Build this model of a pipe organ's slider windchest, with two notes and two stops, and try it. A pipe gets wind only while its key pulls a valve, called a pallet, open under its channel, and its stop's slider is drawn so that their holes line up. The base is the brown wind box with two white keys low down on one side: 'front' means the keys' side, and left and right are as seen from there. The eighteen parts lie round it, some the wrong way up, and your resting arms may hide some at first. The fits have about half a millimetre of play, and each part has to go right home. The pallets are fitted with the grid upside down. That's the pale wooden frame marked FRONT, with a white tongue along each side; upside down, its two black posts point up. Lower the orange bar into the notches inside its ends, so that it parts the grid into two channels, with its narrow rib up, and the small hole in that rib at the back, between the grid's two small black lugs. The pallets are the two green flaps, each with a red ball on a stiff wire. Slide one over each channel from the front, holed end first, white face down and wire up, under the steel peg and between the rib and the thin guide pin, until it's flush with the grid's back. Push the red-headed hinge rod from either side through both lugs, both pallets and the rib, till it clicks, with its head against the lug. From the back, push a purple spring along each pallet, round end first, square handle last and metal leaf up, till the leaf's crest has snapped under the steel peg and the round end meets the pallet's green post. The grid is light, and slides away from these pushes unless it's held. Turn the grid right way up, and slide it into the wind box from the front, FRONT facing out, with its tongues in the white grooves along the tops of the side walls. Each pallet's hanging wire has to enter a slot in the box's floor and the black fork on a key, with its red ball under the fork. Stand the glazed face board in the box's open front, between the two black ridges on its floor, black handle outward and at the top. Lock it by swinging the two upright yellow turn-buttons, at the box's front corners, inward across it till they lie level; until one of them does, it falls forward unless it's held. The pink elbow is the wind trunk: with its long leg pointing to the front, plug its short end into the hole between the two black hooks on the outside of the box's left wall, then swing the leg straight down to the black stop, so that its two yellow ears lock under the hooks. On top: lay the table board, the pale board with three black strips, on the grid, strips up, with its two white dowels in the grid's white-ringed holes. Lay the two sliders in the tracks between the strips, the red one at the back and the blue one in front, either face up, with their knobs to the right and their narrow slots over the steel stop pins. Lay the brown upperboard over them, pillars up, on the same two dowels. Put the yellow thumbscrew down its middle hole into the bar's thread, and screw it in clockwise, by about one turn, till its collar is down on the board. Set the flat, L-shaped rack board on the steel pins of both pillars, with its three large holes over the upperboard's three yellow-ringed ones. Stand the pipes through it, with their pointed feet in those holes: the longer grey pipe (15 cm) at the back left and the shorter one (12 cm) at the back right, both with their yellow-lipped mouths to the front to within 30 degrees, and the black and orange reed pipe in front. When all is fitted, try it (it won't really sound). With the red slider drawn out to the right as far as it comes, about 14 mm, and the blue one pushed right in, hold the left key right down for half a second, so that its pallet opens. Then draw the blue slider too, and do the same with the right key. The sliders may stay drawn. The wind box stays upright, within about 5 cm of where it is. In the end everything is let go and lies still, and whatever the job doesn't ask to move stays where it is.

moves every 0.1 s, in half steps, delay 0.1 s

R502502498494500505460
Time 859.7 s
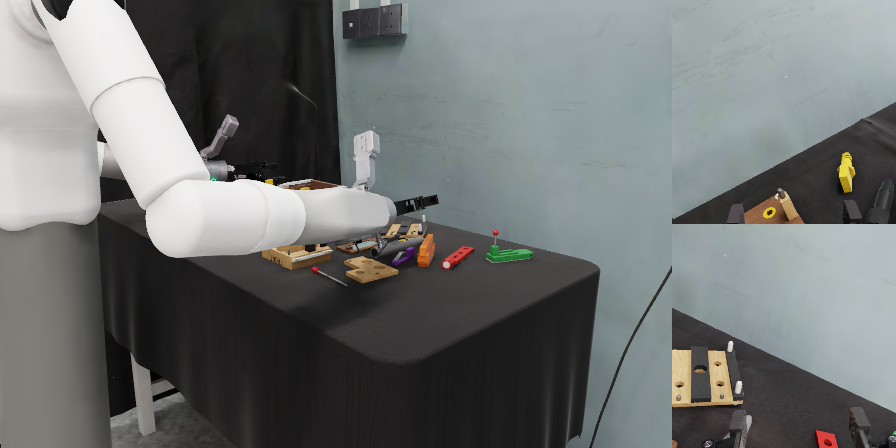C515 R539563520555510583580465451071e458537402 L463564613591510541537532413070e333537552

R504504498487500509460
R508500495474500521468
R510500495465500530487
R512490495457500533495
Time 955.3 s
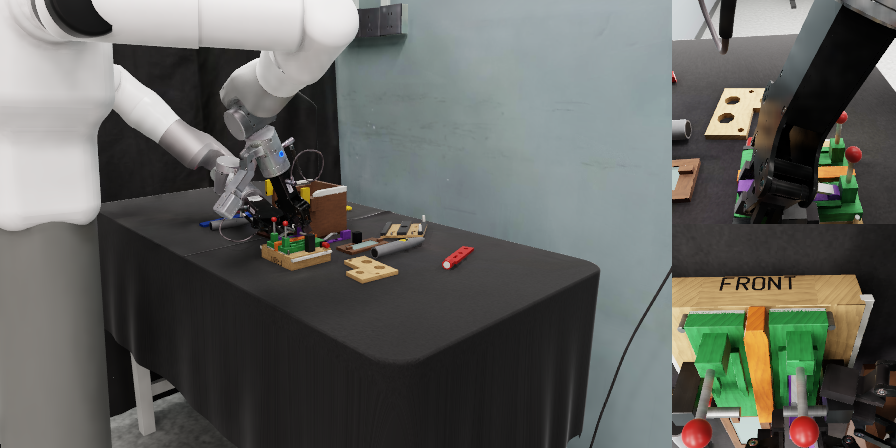C515 R481578526533591526437501578019e491484444 L474581524559531426422500438016e375508576

R491416489502502502511e504436483
R520428516503500506508
R544452540503500512500
R559460548503504514500
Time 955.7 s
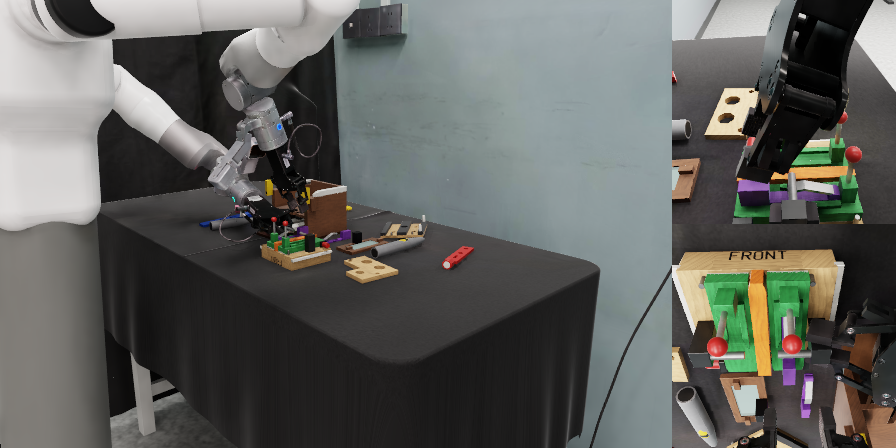C515 R482565528527593526437497577030e491476443 L474581524559531426422500438016e375508576

R561478548503504514500
R564494552503502514500
R561506548501502514500
R539502530501504508500
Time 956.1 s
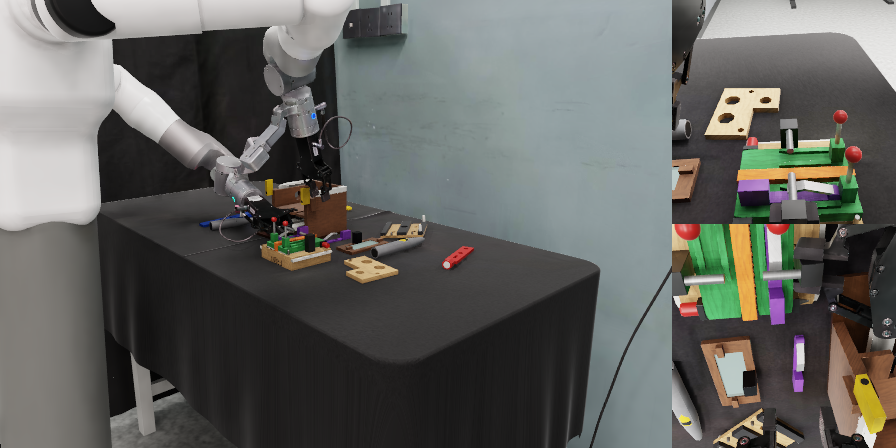C515 R493563537516595527438489577030e491476445 L474581524559531426422500438016e375508576

R537512530501504508500
R540520536501500510500
R546522533501502510500
R531514523501502506500
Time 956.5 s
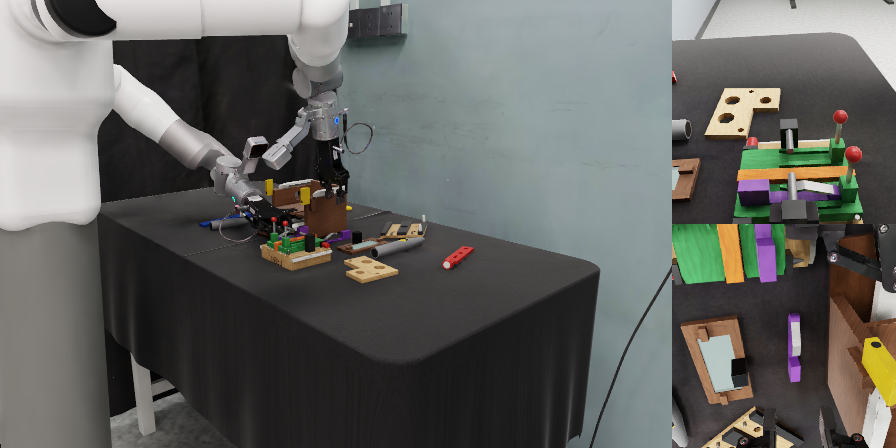C515 R500567543509596527439485578030e489479450 L474581524559531426422500438016e375508576

R522516516502504504500
R514520515502502504500
R515522511
R511514509500500502500
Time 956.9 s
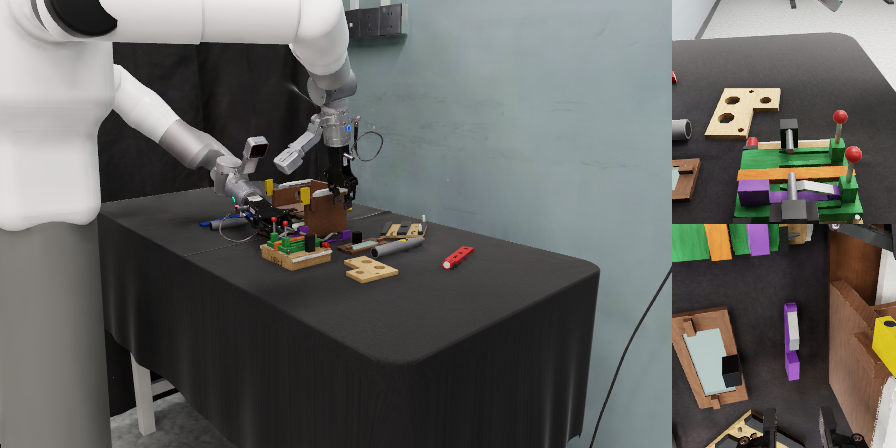C515 R502570547507596527440482578030e487482454 L474581524559531426422500438016e375508576

R509512505
R511512505
R509514505
R508514503500502500500
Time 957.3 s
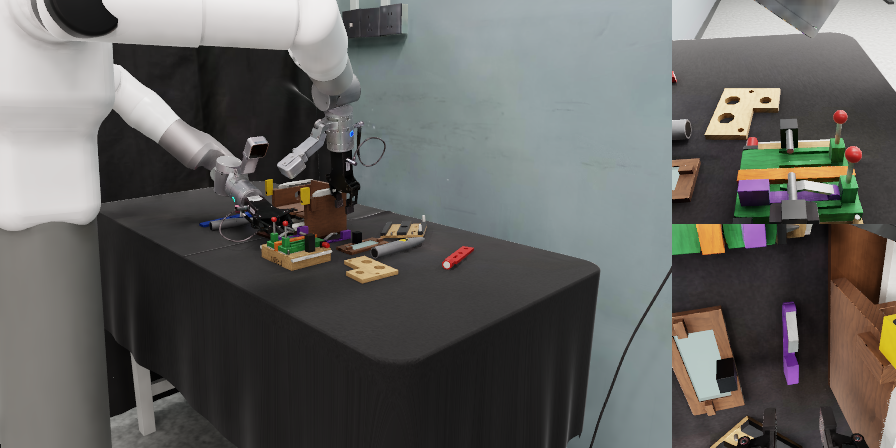C515 R503573548506596528440481578030e486484456 L474581524559531426422500438016e375508576

R506514503
R506508501
R506504499
R506500499
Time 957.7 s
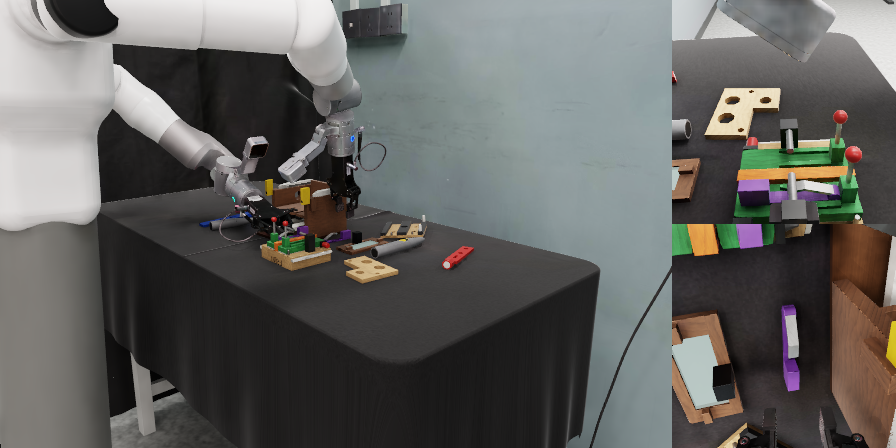C515 R503575548505596527441481578030e486485457 L474581524559531426422500438016e375508576

R506500499
R506500499
R506500499
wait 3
R500514504
R501530508
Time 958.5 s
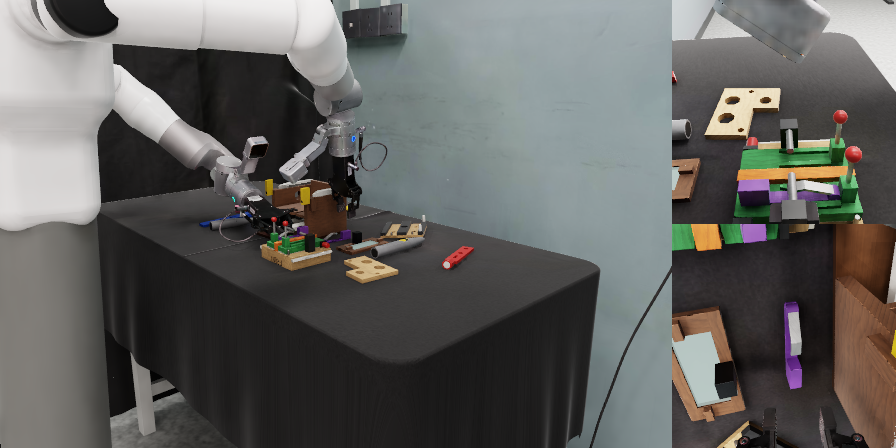C515 R504575548506596528441481579030e486485458 L474581524559531426422500438016e375508576

R499540508
R501536506
R501528506
R501522506
